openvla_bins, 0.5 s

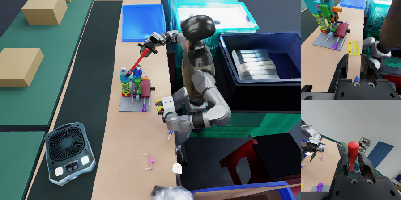R -32 -220 961, -29 59 -75, -79 -59 -16, 20. L 78 38 995, -11 -33 94, 98 -18 6, 28. Camera 948, 0 -61 -79

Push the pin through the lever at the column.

128 128 128 128 128 128 0 137 148 130 66 141 160 104
